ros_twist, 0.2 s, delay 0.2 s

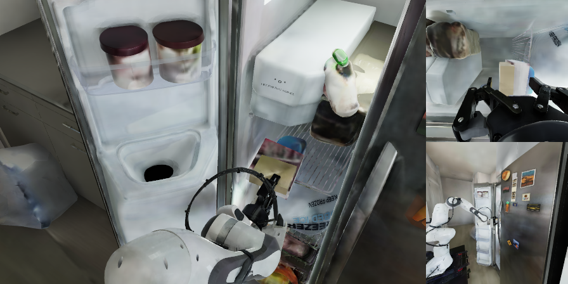R 724 108 92, 100 -4 3, 4 1 -100, 88. Camera 41 -87 905, 63 38 -68, 51 -86 0

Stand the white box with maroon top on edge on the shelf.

twist: {linear: {x: 0.002, y: 0.001, z: 0.001}, angular: {x: 0.01, y: -0.02, z: 0.01}}
gripper: {position: 0.084}
